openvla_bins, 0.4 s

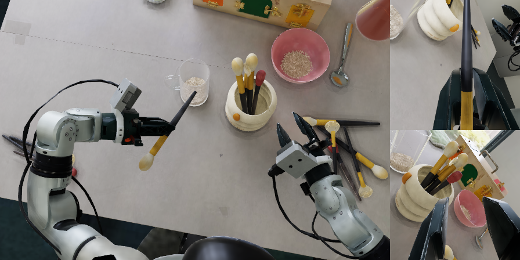R 177 -13 768, -37 -81 46, 66 -57 -48, 34. L -52 -7 784, 92 -1 40, 38 31 -87, 12. Camera 908, 0 -25 -97

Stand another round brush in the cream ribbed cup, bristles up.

131 143 125 155 150 112 104 174 133 119 104 155 145 0
